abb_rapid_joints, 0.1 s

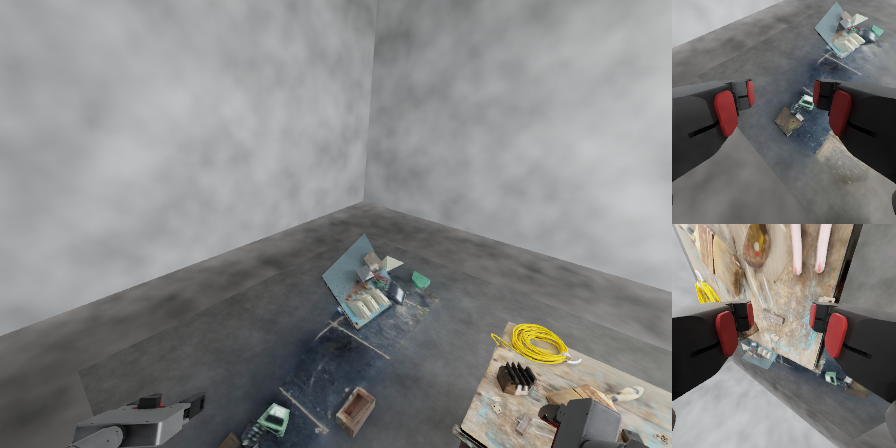R joints 104 -75 58 109 -11 -94 -20, 565 -530 56, 53 -27 -80, -59 56 -58, 106. L joints -82 -95 102 -102 20 50 -19, 702 437 -8, 74 4 -67, 2 -100 -3, 106. Torso joints 542. Base. Camera 121 1 824, 92 -2 -40, 0 -100 3
T_ROB_R: MoveAbsJ [103.8,-74.9,58.2,109.5,-11.4,-94.0,-20.1], vmax, fine, tool0;
T_ROB_R: g_MoveTo 106.0;
T_ROB_L: MoveAbsJ [-82.3,-94.6,102.5,-102.0,20.3,49.6,-19.3], vmax, fine, tool0;
T_ROB_L: g_MoveTo 106.0;
Set_torso [542.4];
Set_base [0.0,0.0,0.0];

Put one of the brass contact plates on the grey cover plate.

T_ROB_R: MoveAbsJ [103.9,-75.2,58.4,109.5,-11.5,-94.4,-20.3], vmax, fine, tool0;
